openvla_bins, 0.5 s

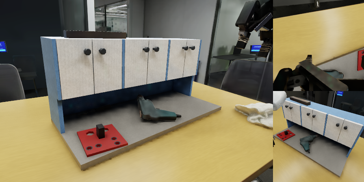R 294 -97 456, -27 94 23, -89 -15 -43, 87. Camera 360, 3 -95 -31

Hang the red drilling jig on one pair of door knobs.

89 144 139 108 158 138 255
